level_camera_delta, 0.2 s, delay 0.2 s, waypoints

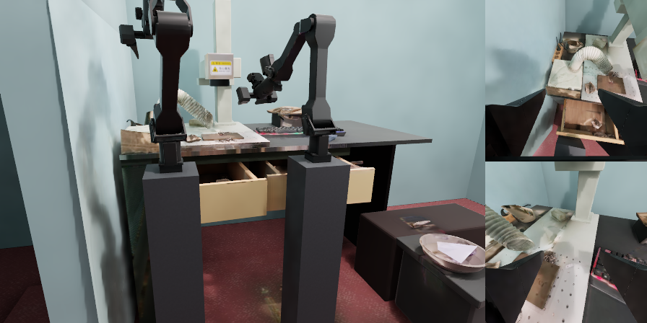R 25 95 1280, -51 49 71, 82 3 57, 86. L -290 -75 996, -27 73 63, 92 0 39, 85. Camera 237, 0 27 96, 100 0 0

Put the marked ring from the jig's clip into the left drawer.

R462562469506481505500 L500500500499501500501
